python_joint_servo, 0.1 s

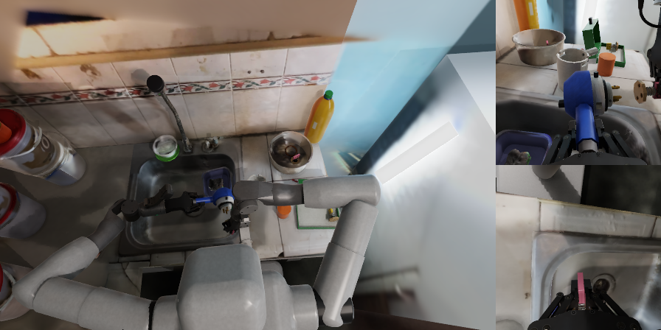R joints 104 29 -104 -114 9 -19 63, 254 14 272, -15 24 -96, -17 95 26, 7. L joints -93 73 125 -101 -77 -17 -47, 380 128 280, 16 -95 -25, -98 -20 11, 24. Camera 42 -45 1238, 45 -2 -89, -8 -100 -2
right.servo_j([1.815, 0.505, -1.818, -1.993, 0.156, -0.326, 1.098])
right.gripper.move(0.007)
left.servo_j([-1.623, 1.273, 2.176, -1.759, -1.347, -0.297, -0.829])
left.gripper.move(0.024)

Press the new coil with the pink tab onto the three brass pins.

right.servo_j([1.810, 0.496, -1.819, -1.975, 0.154, -0.333, 1.098])
right.gripper.move(0.000)
left.gripper.move(0.000)
